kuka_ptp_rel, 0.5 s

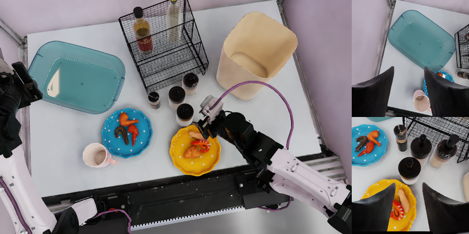R joints 40 55 34 -5 0 0, 242 -96 172, 69 59 -43, 65 -76 0, 49. L joints 9 85 112 -64 -1 -1, 353 371 384, 80 15 -59, 18 -98 0, 54. Camera 25 17 1046, 26 -4 -97, -17 -99 -1

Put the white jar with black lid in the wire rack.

R: PTP_REL {A1 -0.06, A2 16.20, A3 1.83, A4 17.43, A5 -0.51, A6 0.03}
R: GRIP(48.3)
L: GRIP(54.4)
